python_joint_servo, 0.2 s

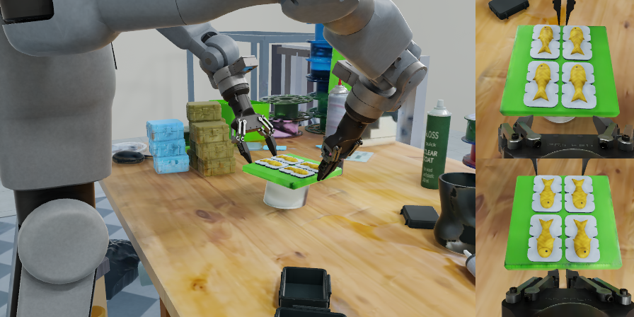R joints -143 -56 94 71 47 -4 -63, 530 -76 91, -14 49 -86, 96 27 0, 10. L joints 121 45 -65 -102 -80 15 24, 479 98 89, 16 -52 -84, -96 -29 0, 81. Camera -40 -910 413, 39 88 -27, 91 -41 -1
right.servo_j([-2.502, -0.972, 1.646, 1.243, 0.825, -0.066, -1.099])
right.gripper.move(0.010)
left.servo_j([2.113, 0.792, -1.141, -1.784, -1.400, 0.270, 0.423])
left.gripper.move(0.081)

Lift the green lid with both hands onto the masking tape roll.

right.servo_j([-2.514, -0.991, 1.656, 1.232, 0.839, -0.059, -1.100])
left.servo_j([2.119, 0.790, -1.146, -1.772, -1.396, 0.252, 0.431])
left.gripper.move(0.080)
